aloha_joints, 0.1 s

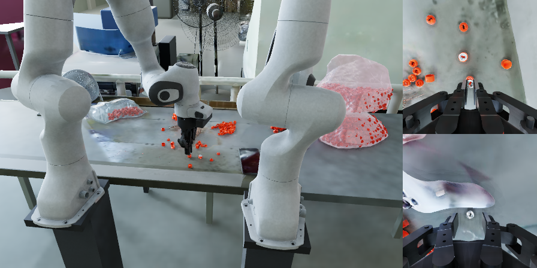R joints -12 12 -1 -155 0 166 47, 393 -407 37, 0 0 -100, -96 27 0, 36. L joints -27 14 -20 -152 18 165 -4, 261 -14 36, 0 -1 -100, -96 27 0, 9. Camera -701 -175 666, 86 10 -50, 12 -99 0
[-0.480, 0.250, -0.344, -2.654, 0.311, 2.882, -0.062, 0.10, -0.212, 0.203, -0.019, -2.698, 0.003, 2.904, 0.814, 0.43]

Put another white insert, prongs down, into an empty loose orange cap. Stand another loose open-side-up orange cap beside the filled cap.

[-0.485, 0.262, -0.337, -2.648, 0.325, 2.885, -0.074, 0.00, -0.212, 0.203, -0.019, -2.698, 0.003, 2.904, 0.814, 0.43]
